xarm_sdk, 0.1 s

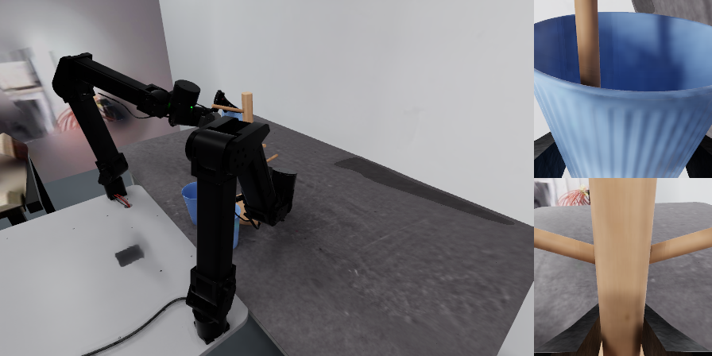R 297 -53 92, 21 96 -19, 98 -21 1, 24. L 335 65 248, 94 -12 -31, -25 35 -90, 70. Camera -140 -642 554, 56 65 -52, 76 -65 0
right.set_servo_cartesian([297.2, -53.2, 91.8, 177.2, -79.2, 80.7])
right.set_gripper_position(231)
left.set_servo_cartesian([334.8, 65.3, 248.0, -108.9, 17.7, -102.9])
left.set_gripper_position(674)

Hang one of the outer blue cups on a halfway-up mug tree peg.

right.set_servo_cartesian([297.3, -53.2, 91.7, 177.4, -79.2, 80.5])
right.set_gripper_position(0)
left.set_servo_cartesian([332.3, 49.2, 248.4, -106.8, 16.0, -101.3])
left.set_gripper_position(557)
